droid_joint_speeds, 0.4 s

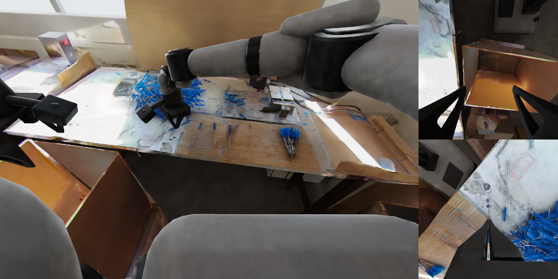R joints -87 -5 -79 -70 8 26 -73, 479 168 45, -1 2 -100, 77 63 0, 0. L joints -85 119 -73 -127 6 -1 -81, 281 398 163, 3 1 -100, -100 -1 -3, 89. Torso joints 440. Base. Camera 62 61 412, 69 -1 -72, 0 -100 2

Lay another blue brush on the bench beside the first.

[0.14, -0.28, -0.01, 0.21, -0.14, -0.11, -0.01, 1.00, 0.00, 0.00, 0.00, 0.00, 0.00, 0.00, 0.00, 0.01, 0.000, 0.000, 0.000, 0.000]
